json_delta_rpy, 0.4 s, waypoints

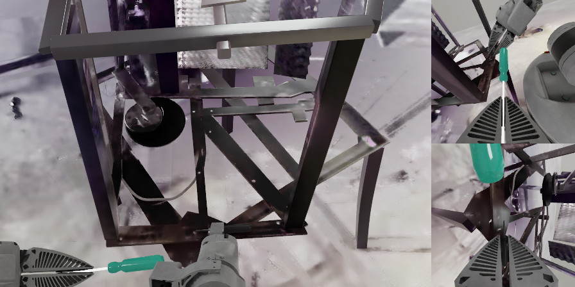R 441 4 590, 75 -5 -66, 66 2 75, 12. L 368 236 598, 24 -77 -59, -96 -8 -28, 4. Camera 52 17 1448, 56 -1 -83, -2 -100 0

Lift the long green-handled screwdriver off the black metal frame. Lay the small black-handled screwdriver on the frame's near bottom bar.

{"right": {"position": {"x": 0.8, "y": -0.3, "z": -8.0}, "rotation": {"roll": 0.3, "pitch": 0.2, "yaw": -0.2}, "grip": 0.19}, "left": {"position": {"x": -0.6, "y": 0.0, "z": -0.5}, "rotation": {"roll": -0.1, "pitch": 0.0, "yaw": 0.1}, "grip": 0.00}}
